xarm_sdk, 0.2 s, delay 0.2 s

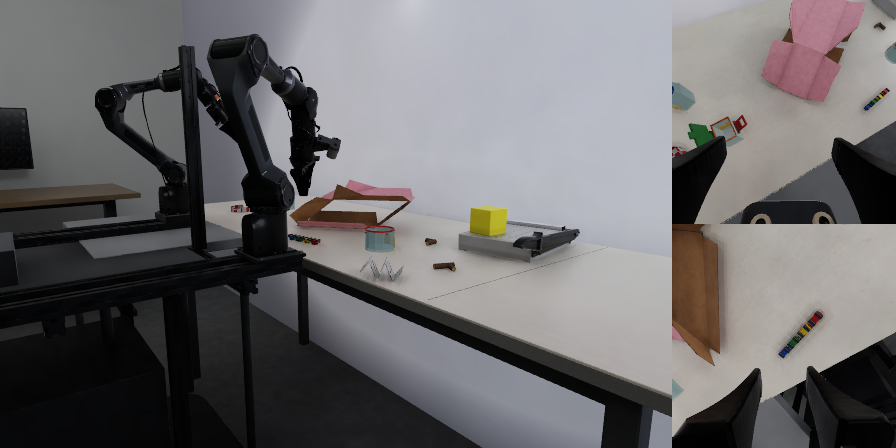R 173 -170 149, 19 23 -95, -63 -72 -30, 41. L 174 203 273, 52 -28 -81, -48 -88 0, 100. Camera -471 -1174 271, 58 79 -18, 80 -60 -1
right.set_servo_cartesian([173.2, -170.3, 149.0, -162.7, 0.5, -41.1])
right.set_gripper_position(353)
left.set_servo_cartesian([174.5, 202.6, 272.9, -179.7, -36.3, -29.0])
left.set_gripper_position(850)

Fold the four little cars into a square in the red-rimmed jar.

right.set_servo_cartesian([173.9, -161.5, 115.6, -169.8, 7.9, -58.9])
right.set_gripper_position(351)
left.set_servo_cartesian([174.5, 202.6, 272.8, -179.7, -36.3, -29.1])
